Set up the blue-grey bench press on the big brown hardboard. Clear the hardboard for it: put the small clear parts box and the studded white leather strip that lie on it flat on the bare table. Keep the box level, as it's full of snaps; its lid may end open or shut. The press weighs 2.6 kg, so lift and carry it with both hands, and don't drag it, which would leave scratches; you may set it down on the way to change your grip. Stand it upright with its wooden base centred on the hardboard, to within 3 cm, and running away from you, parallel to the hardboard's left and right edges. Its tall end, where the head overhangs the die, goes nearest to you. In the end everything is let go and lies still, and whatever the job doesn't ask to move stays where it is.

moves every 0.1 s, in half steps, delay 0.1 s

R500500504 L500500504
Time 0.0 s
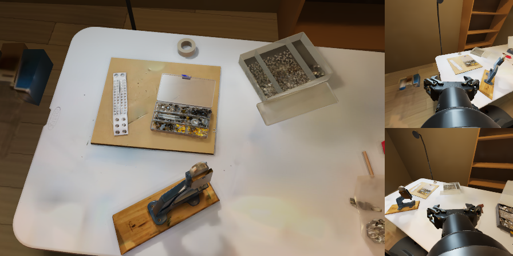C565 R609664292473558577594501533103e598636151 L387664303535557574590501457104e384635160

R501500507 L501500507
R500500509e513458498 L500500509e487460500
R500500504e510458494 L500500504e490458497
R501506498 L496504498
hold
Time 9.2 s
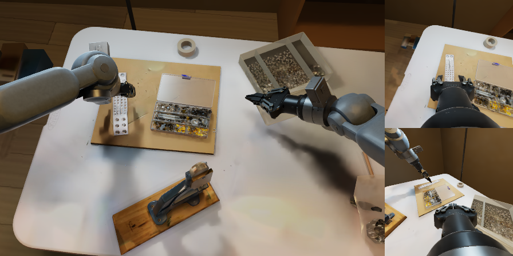C565 R537710374432557546556501583003e616615270 L445722379496594535599499512066e391615293

R488510523500496500500 L498504499
R484514521
R487512525501498498500
R487510520501496498500
R485508519
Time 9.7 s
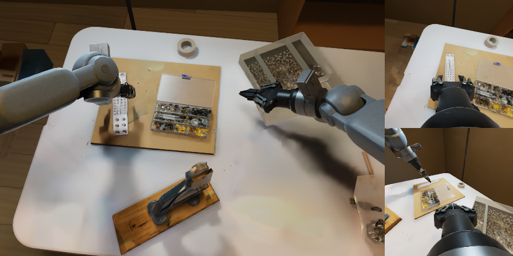C565 R533713379431557544553500584003e611618276 L444723379496594535599499512066e391615293

R487510520502496501500e471500528
R485510519e471500530
R494512520499496497500
R494508520
R494508515
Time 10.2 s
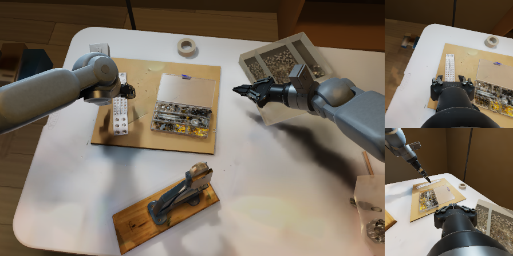C565 R529715384429557541550500586003e605619282 L444724379496594535599500512066e391615293

R493508510500498500500
R493510510500496500500
R494510511e476502519
R496508512500498500500e477498517
R498508508501496498500
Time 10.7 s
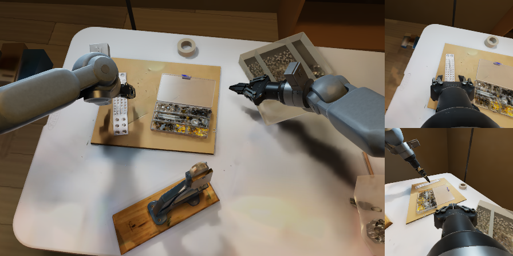C565 R527717386428557540549501587003e600621286 L444723379496594535599499512066e391615293

R499504511
R497508505500498500500
R495506504
R496506507500498500500
R497502505e482496513
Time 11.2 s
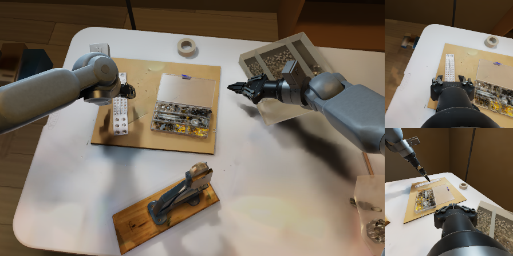C565 R526719388427557538547500589003e597622288 L444723379496594535599500512066e391615293

R500504504500498500500e482494513
R501508503501496498500
R502508505501496498500
R499510502
R500510504500496500500
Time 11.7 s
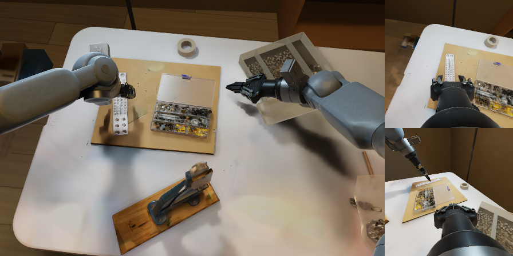C565 R525720388426557536544500590003e593623290 L444723379496594535599500512066e391615293

R498510504
R501506507
Re489496508
Re489494508
hold
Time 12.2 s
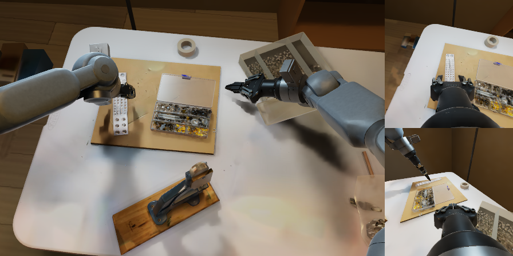C565 R525722389425556535543501590003e591624292 L444723379496594535599500512066e391615293

hold
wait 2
R492506498
R481514497
R477516492500502500500
R476520494
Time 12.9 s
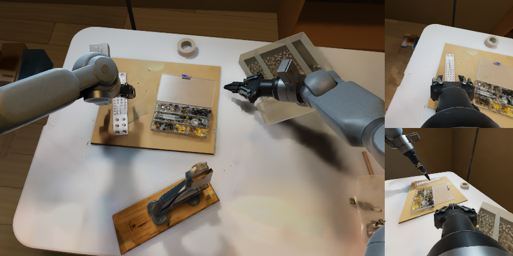C565 R523723390426556536544499590003e589624293 L444723379496594535599500512066e391615293

R477522497
R481520501
R479512505e476502512
R477504508e475498514
R485502503
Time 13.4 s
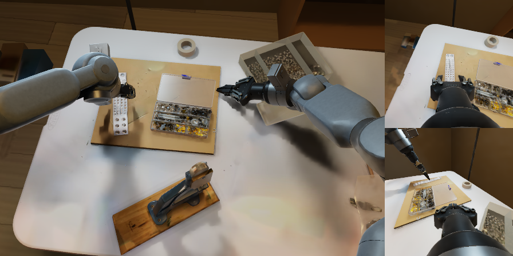C565 R518726390426556536544500590003e586626294 L444723379496594535599500512066e391615293

R486500504
R481500506
R478482502
R485464499
R490448488498496499500
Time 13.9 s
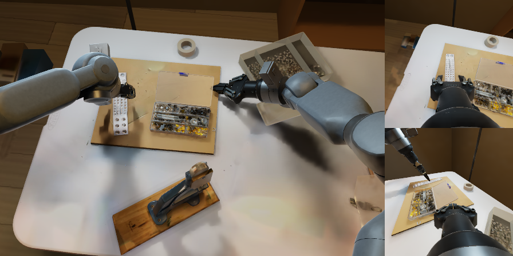C565 R513724391426556536544500590003e584624296 L444723379496594535599500512066e391615293

R494446477497492496500e512440499
R492448464496486491500e507430499
R490454451492480485500
R490468456494484486500
R490482468495490488500
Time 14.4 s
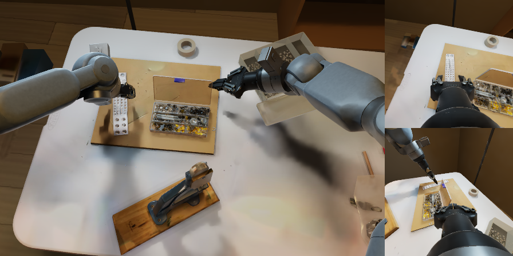C565 R511711384427563527534500594003e586609295 L444723379496594535599500512066e391615293

R493494467495492488500
R492492468495492488500
R490492472496492491500
R488498471497492489500
R489502469496494486500
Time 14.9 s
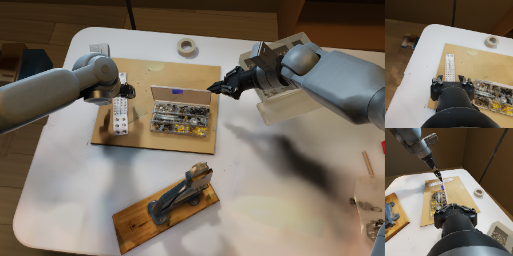C565 R510709377433571519527500596003e584600295 L444723379496594535599500512066e391615293

R486500467496494486500
R486500467496492486500
R488502471495494488500
R483502477499496488540
R479504480501498489540
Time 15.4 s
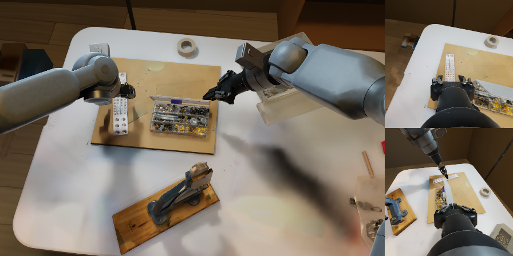C565 R507708371441579514523499597008e581593295 L444723379496594535599500512066e391615293

R473504474501498489540e494486499
R477504476501498489540e496488498
R473498479502498492540
R475504482504496488540
R473510479503496486531
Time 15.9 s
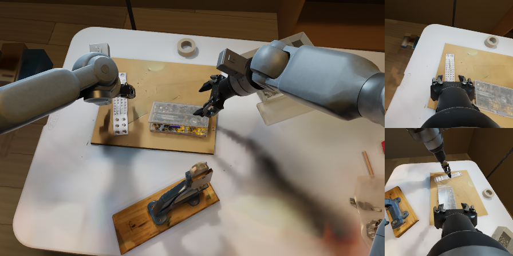C565 R502709367449584516522495598079e578589295 L444723379496594535599500512066e391615293

R477512479503498486518
R483510482503498490507e495498502
R488512484501498489500e496506503
R489516487501498489500
R487518486503498490500
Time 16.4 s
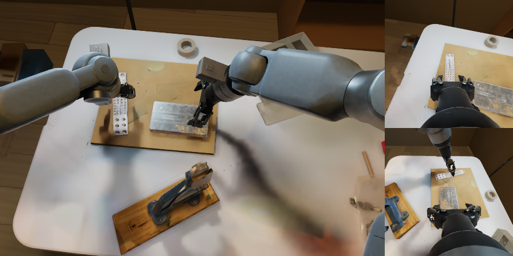C565 R497711364458589518519489598103e574587296 L444723379496594535599500512066e391615293

R487516486502498492500
R490512488499498493500
R495512493501498494500e505516503
R497512496e512522502
R498514492499500497500
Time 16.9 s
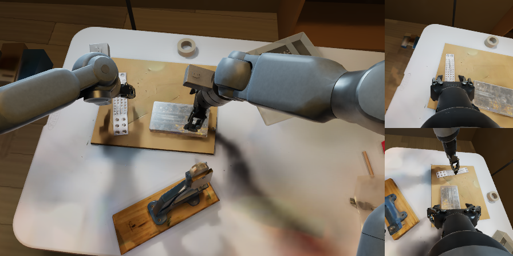C565 R495714363464591520516485598103e571588297 L444723379496594535599500512066e391615293

R498514492
R495512493500500496500
R497514494500500496500e505518503
R495514493500498496500e507520504
R499510493
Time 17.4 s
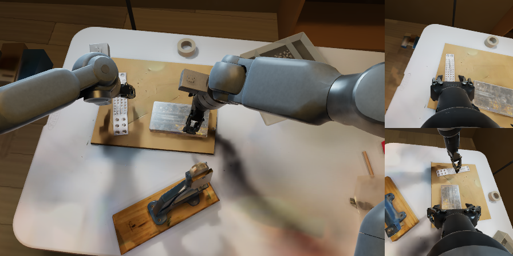C565 R494717362468592520515484598103e571590298 L444723379496594535599500512066e391615293

R501508498
R501510498
R501512498
R499512497501500498500
R499514497
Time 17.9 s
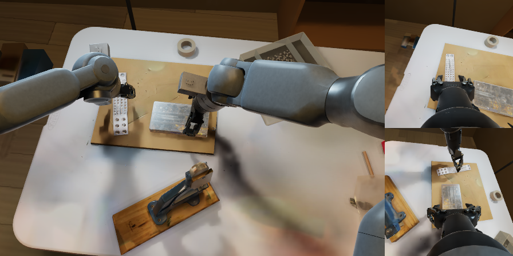C565 R494719362468593520515484597103e571592299 L444723379496594535599500512066e391615293

R500514496e505518503
R502512496e508518502
R501506498
hold
hold
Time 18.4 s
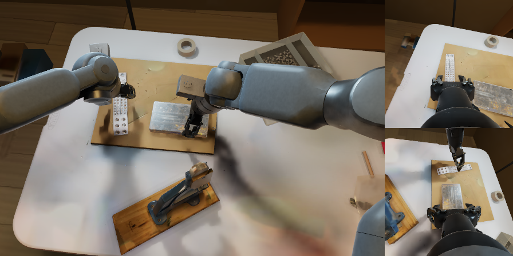C565 R494721362469593521515483597103e572595299 L444723379496594535599500512066e391615293

R503502499
R503502499
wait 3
R501504498501498498500 L499504502
R498508499501496498500 L499506502
R497510496498494499500 L496508503
R495512497498494499500 L497510501
R497508501 L497510501
R496508498e509516500 L500510500
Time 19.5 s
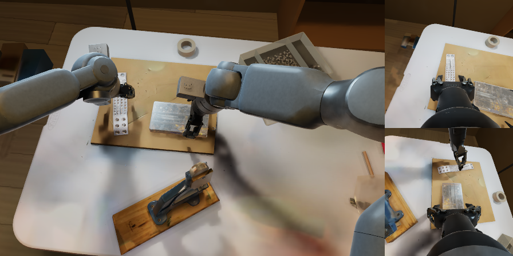C565 R494722362469593519512484598103e571596300 L444724380496594535599499512066e391615293

R498510499e511518501 L500512500
R498510499 L503512499
R500508500 L500512500e508492506
R499508502 L502510501e508492506
R499510502 L500506504
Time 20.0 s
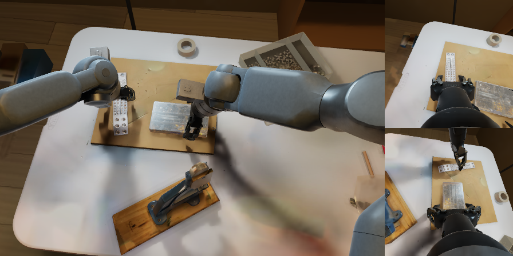C565 R494725361469593519512484598103e572599300 L443727379496594534599500512066e392616294

R498510499 L503506504
R496508498 L502508501
R496504498e507512499 L501510498
Re510512498 L500510500
L502510501
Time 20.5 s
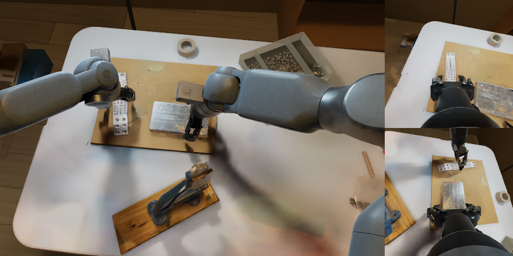C565 R494726361469593519511483598103e572601300 L443728380496594535599499512066e392616294

L502508501
L502508501
L500508500
L502510501e508494506
L501512498e508494506
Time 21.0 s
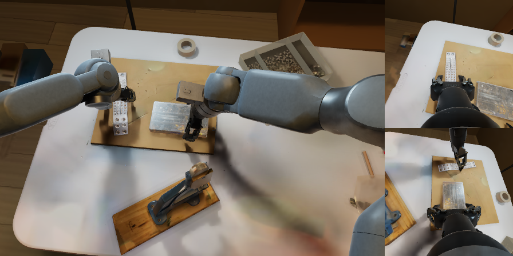C565 R494726361469593519511484598103e573601300 L444730380497594535599499512066e393616294

L500500500
L500500500
hold
hold
R502500510 L500502500502500501460
